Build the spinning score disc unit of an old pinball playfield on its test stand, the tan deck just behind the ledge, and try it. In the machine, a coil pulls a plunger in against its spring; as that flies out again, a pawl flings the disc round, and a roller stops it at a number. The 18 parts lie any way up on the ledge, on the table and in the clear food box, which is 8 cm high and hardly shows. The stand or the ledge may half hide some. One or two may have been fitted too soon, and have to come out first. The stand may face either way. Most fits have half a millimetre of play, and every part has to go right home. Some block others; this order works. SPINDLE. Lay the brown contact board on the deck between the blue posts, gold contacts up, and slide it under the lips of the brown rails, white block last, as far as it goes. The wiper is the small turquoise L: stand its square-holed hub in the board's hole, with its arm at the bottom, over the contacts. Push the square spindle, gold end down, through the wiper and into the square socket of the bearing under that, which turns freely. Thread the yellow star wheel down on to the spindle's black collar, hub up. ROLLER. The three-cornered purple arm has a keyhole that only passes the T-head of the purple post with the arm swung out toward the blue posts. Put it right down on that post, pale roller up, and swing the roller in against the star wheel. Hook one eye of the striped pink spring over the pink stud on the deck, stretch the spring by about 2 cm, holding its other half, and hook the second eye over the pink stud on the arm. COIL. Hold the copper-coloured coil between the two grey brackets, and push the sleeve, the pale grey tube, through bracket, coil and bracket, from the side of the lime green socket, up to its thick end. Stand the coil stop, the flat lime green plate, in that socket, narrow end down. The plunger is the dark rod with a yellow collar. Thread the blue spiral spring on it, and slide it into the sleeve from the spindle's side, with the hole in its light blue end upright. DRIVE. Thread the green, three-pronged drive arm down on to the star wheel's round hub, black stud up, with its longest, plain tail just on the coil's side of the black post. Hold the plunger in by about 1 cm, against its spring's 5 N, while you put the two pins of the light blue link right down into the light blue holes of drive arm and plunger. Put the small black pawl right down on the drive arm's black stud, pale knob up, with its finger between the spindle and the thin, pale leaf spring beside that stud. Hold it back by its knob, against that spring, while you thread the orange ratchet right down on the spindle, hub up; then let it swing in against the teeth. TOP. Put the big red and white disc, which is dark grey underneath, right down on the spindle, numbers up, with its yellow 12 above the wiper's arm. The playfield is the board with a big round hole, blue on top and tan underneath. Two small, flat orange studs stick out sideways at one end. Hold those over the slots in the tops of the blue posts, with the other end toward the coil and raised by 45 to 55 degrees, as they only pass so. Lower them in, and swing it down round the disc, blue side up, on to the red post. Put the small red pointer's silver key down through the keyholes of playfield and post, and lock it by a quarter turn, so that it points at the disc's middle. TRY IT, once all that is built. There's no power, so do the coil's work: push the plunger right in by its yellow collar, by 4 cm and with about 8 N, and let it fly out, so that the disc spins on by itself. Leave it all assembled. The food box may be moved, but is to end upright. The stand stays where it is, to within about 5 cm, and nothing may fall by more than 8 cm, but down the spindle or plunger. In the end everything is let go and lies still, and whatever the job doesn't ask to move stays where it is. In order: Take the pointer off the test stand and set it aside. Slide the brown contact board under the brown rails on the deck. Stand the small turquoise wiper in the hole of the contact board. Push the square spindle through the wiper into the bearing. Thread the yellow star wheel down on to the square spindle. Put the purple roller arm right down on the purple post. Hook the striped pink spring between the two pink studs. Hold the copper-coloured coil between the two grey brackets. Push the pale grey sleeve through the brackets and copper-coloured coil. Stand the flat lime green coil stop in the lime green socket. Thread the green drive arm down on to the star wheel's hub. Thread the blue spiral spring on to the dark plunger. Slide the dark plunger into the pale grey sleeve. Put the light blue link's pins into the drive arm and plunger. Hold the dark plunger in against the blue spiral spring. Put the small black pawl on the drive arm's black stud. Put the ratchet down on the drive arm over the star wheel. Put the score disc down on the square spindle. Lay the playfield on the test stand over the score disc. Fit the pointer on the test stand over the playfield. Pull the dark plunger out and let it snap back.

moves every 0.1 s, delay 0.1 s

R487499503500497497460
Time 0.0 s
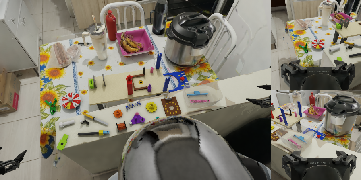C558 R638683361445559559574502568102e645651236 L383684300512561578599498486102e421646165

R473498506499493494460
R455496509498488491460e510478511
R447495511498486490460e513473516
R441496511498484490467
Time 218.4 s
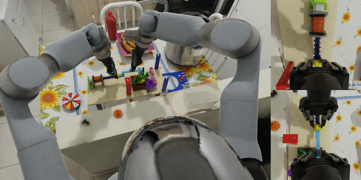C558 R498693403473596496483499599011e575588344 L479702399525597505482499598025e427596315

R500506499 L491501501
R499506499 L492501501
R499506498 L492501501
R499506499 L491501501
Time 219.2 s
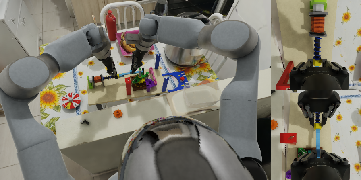C558 R498697402472596496483499599011e575590345 L479702399525597505482499598025e427596315

R499501500 L491501501
R500501500 L492501501
L492501501
L492501501
L492501501
L492501501
L492501501
L492501501
L492501501
R500500500500500500520 L492501501
R500500500500500500520 L492501501
R500500500500500500517 L492501501
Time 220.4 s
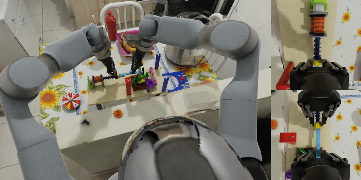C558 R498697402473596496483499599018e575590345 L478702399525597505482499598025e427596315

R499499500500500500506 L492501501
L492501501
L492501501
L492501501
R501493500 L492501501
R503486500 L492501501
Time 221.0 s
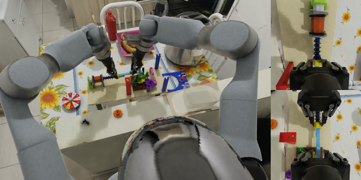C558 R498697402473596496483499599030e575589345 L478702399525597505482499598025e427596315

R507471501 L495501501
R512460502 L498501501499500501490
R509472503 L501501501e498507502
R504490503 L503501501e497508502
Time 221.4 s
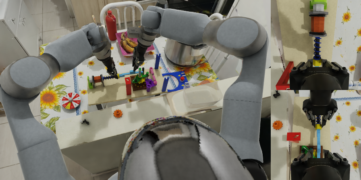C558 R501685403472596496483499598030e577585342 L480702399524597504483500598025e427597316

L500500501500499500521
L498500501500499499521
L498500501500499499519
L499500501500500500507
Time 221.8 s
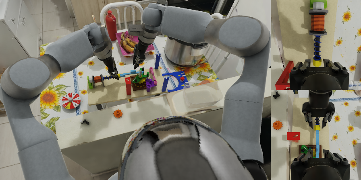C558 R501685403473596496483499599030e578584342 L479703400524597504482500598041e427598316

hold
hold
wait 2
L498493500
L497487499
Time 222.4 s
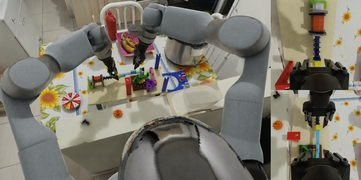C558 R501685403473596496483499599030e578584342 L479702399524597504482501598045e426597316

L492470500
L488459500
L484473491501493501487
L482493482500487501487
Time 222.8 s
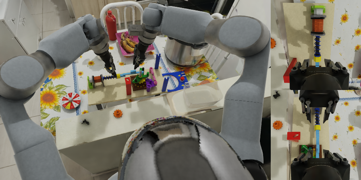C558 R501685403473596496483499599030e578584342 L475690399524597506478499597042e422592311

L478507463498483501490
L476507456499479502500
L474506451499478501500e465480461
L478507449499479500500e482468461
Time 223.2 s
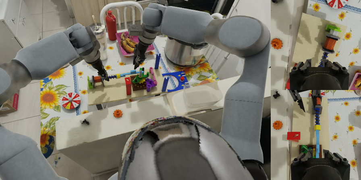C558 R501685403473596496483499599030e578584342 L466692387521597511453500588032e411588301

L472508451499478502500
L469509451499478502500
L471509451499478501500e486478459
L472508451500478500500e487480459
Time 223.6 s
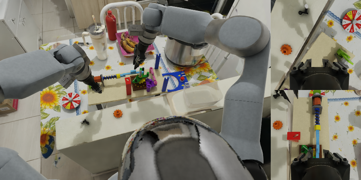C558 R501685403473596496483499599030e578584342 L456695370516597518426499568032e405577285

L472508452501478499500
L472508451501478499500
L474508451501478498500e495483458
L475508452501478498500e500481458
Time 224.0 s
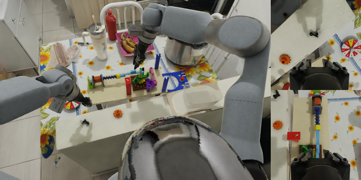C558 R501685403473596496483499599030e578584342 L444697350510596525407501536032e399571266

L476507458501481499500
L482506464501484498500
L489504475501489498500
L493503483500493498500e503494485
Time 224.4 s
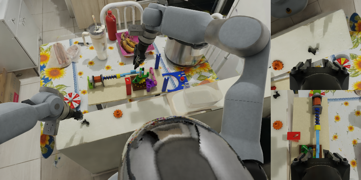C558 R501685403473596496483499599030e578584342 L435700336505596529401501513032e398568254

L497501492500497499500e506493494
L498500497
hold
hold
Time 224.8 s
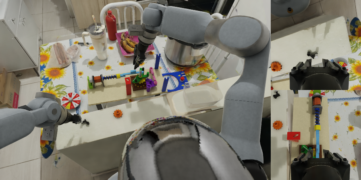C558 R501685403473596496483499599030e578584342 L434700334505596529401502510032e398567253

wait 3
L501514504
L502528508
L502528506
L501519506
L500513506
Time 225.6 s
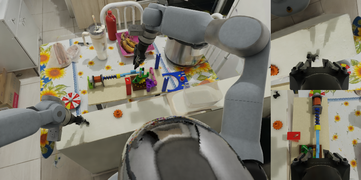C558 R501685403473596496483499599030e578584342 L435709337506595529401503510032e397570260

L500513505
L500509504500500500486
L499505502500500500486
L499502502500500500472
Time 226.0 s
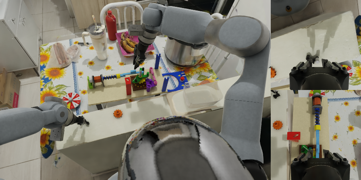C558 R501685403473596496483499599030e578584342 L435713338505596529401502510025e397572264

L500501501500500500479
L500501500500500500489
L500500500500500500490
L500500500500499500490
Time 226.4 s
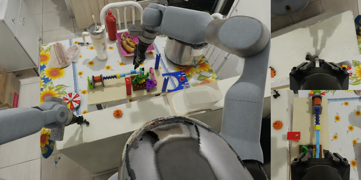C558 R501685403473596496483499599030e578584342 L435713338505595529401502510011e397572264

L500501500500499500490
L501495500
L500489499
L500474500e500492478
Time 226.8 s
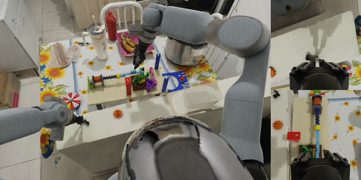C558 R501685403473596496483499599030e578584342 L435712338505595529401502510011e397572263

L500463500
L501473502
L501490502
hold
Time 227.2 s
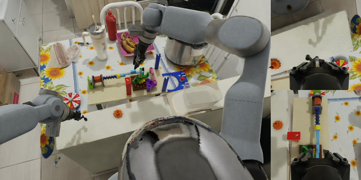C558 R501685403473596496483499599030e579584341 L435702339505595530401502510011e398568255

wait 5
R508490498502500503500 L503488502500504500490
R517480495504500506500 L506475505500507500490
R533474492506501510500 L512461516501509501490
R542476487507501512500 L519456522500511501490e525477499
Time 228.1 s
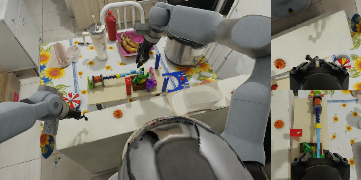C558 R506681402467594499484495599030e588582338 L438696339507596528401503517011e400566253

R550483483506502512500 L526458529501512501490e531476510
R549487481506501513500 L527463533502512501490
R550490482507501513500 L532471535501512500490
R551492483507502513500 L535476536500512500490e532487529
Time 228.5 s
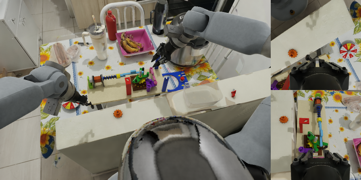C558 R527674397452587509488483598030e616585323 L449680349511596526406502534011e410559257

R550493482506502513500 L538481538501512500490e538486533
R550494483507501513500e558553446 L537484539502512501490
R543495486506501511500e546555452 L538490538501512500490
R534495489505502511500 L541492539501512500490e532501537
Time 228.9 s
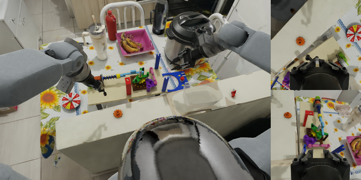C558 R550673391437576518494473596030e641602302 L466673364516596523415502552011e423556272

R522495492504501507500 L541496540501512500490e537502537
R515497495503500505500 L540498540502512500490
R506496498502500503500 L540504540502512499490
R502498500 L541508539502512498490
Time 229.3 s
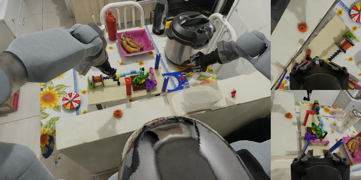C558 R557672388432570521497469595030e649614293 L482674379520596520425501566011e434559288

L540515538502512498490e528522539
L538519537502512499490e528525538
L529523529502510500490
L522523523501508499490
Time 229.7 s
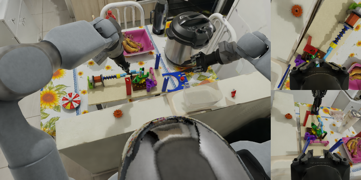C558 R557672388431570521497469595030e649615292 L497682392524595518438500578011e443567301

L512518514501506499490
L508514509501504499490
L503506505e494509506
L501503502e494506504
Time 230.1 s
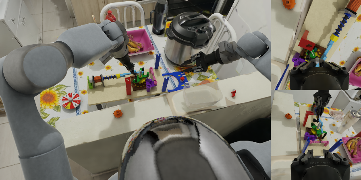C558 R557672388431570521498468595030e649615292 L500688395525595517443500582011e445573307

L500499502
L499499503
L500500502
L500500502
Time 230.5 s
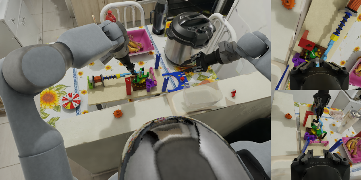C558 R557672388431570521498468595030e649615292 L500687396526595518443500582011e444574308

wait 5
L500502500
L500504500500499500490
L500503500
L501503499
L501504499
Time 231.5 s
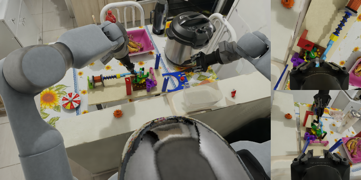C558 R557672388431570521498468595030e649615292 L500688396526595518442500582011e443575309

L501504499e493504502
L501504499500499500490e493505502
L501505498
L501504497
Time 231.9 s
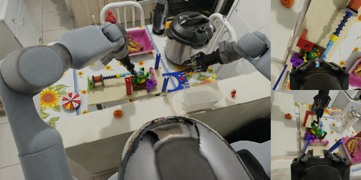C558 R557672388431570521498468595030e649615292 L500690396525595519441500581011e442576309

L500504498
L500505499
L500504499
L500504499
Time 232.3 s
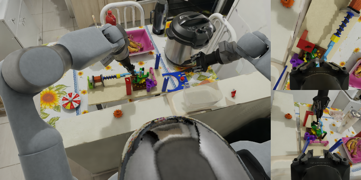C558 R557672388431570521498468595030e649615292 L500691396525595518441500581011e442577309

L500505500
L500505499
L500505499
L500505499
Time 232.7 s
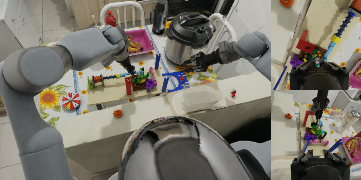C558 R557672388431570521498468595030e649615292 L500692396525595518441500581011e442577310

L500506499
L499506498e495505502
L499506498e495505502
L499506498
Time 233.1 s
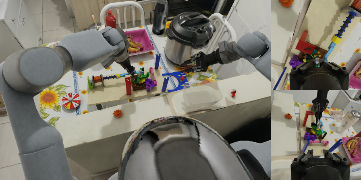C558 R557672388431570521498468595030e649615292 L500694396526595519441500581011e441578310

L499505498
L500503498
L500501499
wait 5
R488505495499497498509
R476510490498495496509
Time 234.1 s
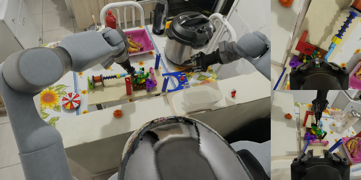C558 R556672388432570521497469595031e649614294 L500694396526595519441500581011e440579311

R461516481496491494506
R454519477496489493500
R450521475496488493500
R450521475495488493500
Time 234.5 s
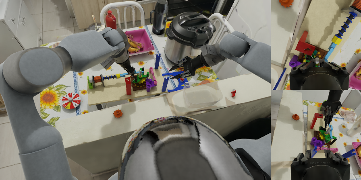C558 R539679381436576509483474595038e640602305 L500694396526595519441500581011e440579311

R450521475495488493500
R450521476495488493500e464482542
R450522475495488494500e461488543
R449521476495488495500
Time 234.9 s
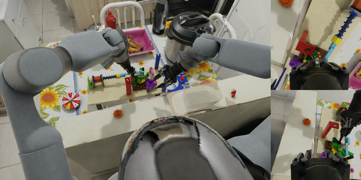C558 R520687370443582494465483592038e626593320 L500694396526595518441500581011e440579311

R450520478495488495500
R450520478495488494500
R450520478495488495500
R451520478495489495500e447508536
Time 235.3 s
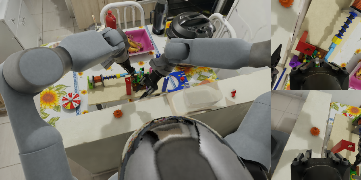C558 R503694362451585482452491587038e609590333 L500695396526595518441500581011e440579311

R458517481495490496500e454512529
R463514484495492497500
R474510491497495498500
R482507493498496499500
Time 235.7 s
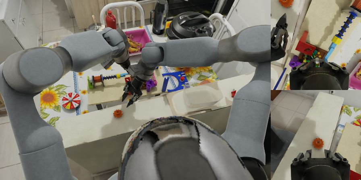C558 R488700354459586471441499581038e592593343 L500695396526595518441500581011e440579311

R491502497
R495500498
R498499499
R498499499
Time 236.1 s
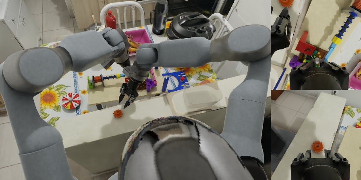C558 R485701353460586469439500579038e587594345 L500695396526595518441500581011e440579311

R498499499
hold
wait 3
R494513496
R488526492499500500500
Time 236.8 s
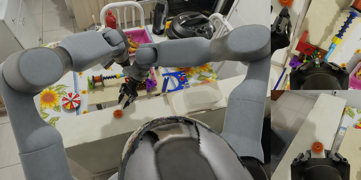C558 R483702353460586469439500579038e586595345 L500695396526595518441500581011e440579311

R490527490
R493519494
R495514497
R496513497
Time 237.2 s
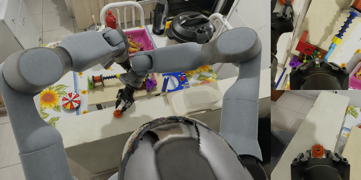C558 R480711349460586468439501579038e582599348 L500695396526595518441500581011e440579311

R498509499500500500488
R499506500500500500488
R500503501500500500465
R501502501501500499471
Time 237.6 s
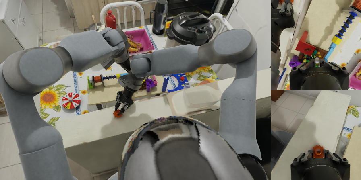C558 R479713349460585467439501579024e581600349 L500695396526595518441500581011e440579311

R501501501501500499482
R501501501501500499482
R501501501500500500482
R502496501
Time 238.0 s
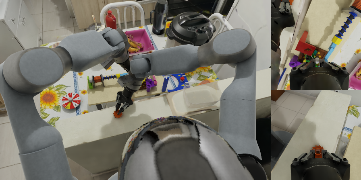C558 R479713349460586467439501579019e581600348 L500695396526595518441500581011e440579311

R502490501
R501474502
R499461501
R498471502
R499489501e506499498
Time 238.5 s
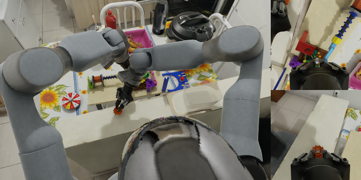C558 R479702350460586468438501579019e583596347 L500695396526595518441500581011e440579311

R501500498e505504501
hold
hold
hold
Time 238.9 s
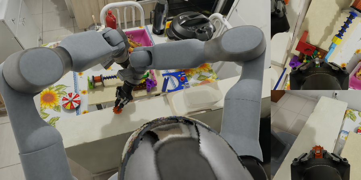C558 R479702349460586468439501579019e584595346 L500695396526595518441500581011e440579311

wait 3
R503487495500502499490
R506475490500504499490
R510458489501506500490
R516450489501508500490
R522448500501508501490
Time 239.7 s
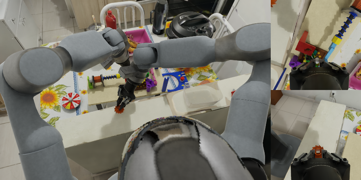C558 R484688345459586471446502584019e592589340 L500695396525595518441500581011e440579311

R527451508501507501490
R530461525501508500490
R531469535501509500490
R531482547501510500490
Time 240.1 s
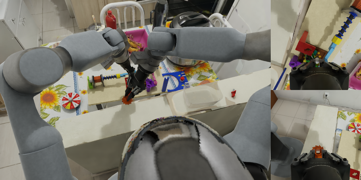C558 R494674350456586475453502588019e603583332 L500695396525595518441500581011e440579311

R529489552501510500490
R525498555501509501490
R522503557501509501490
R518511557500509500490
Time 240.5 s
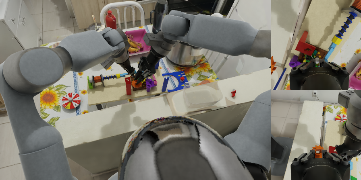C558 R505671373453586482466501594019e607585331 L500695396525595518441500581011e440579311

R514515557500509500490
R507517549500508501490e490519518
R504517541500507501490e490519516
R500512527500504501490
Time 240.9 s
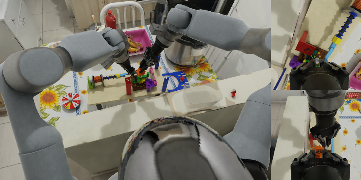C558 R508677392451586487477502597019e604590336 L500695396525595518441500581011e440579311

R499508519500502500490
R498503510
R498500504
R498498501
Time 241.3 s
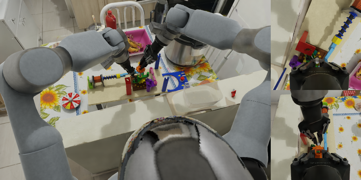C558 R508679396451586488479502598019e601593339 L500695396525595518441500581011e440579311

R498498501
R499499500
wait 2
L499500499500492500490
L497501498500484501490
